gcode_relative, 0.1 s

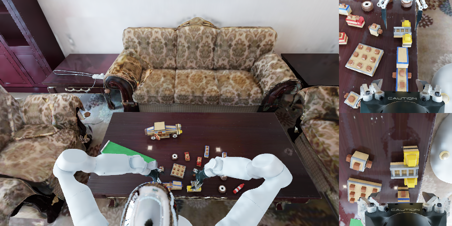R 423 -155 75, 0 54 -84, -100 -1 -1, 91. L 418 19 104, 5 -52 -85, -100 -7 -2, 74. Camera -81 -59 1262, 70 4 -71, 3 -100 -3

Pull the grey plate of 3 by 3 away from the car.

T1 G91 G1 X24.5 Y8.3 Z0.4 A2.7 B-0.2 C-3.3 S100.8
T2 G91 G1 X0.0 Y0.0 Z0.0 A0.0 B0.0 C0.0 S75.0
